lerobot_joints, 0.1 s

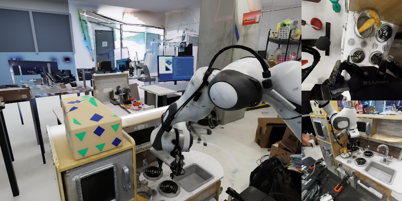R joints 27 42 -20 -113 42 156 51, 621 59 229, 13 9 -99, 96 22 14, 88. Camera -21 553 864, 82 -51 -27, -53 -85 0
{"j1.pos": 27.0, "j2.pos": 42.2, "j3.pos": -20.5, "j4.pos": -113.1, "j5.pos": 42.1, "j6.pos": 156.4, "j7.pos": 50.8, "grip.pos": 100}

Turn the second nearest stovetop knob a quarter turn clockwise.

{"j1.pos": 27.0, "j2.pos": 42.9, "j3.pos": -20.4, "j4.pos": -112.5, "j5.pos": 41.9, "j6.pos": 156.4, "j7.pos": 51.0, "grip.pos": 100}
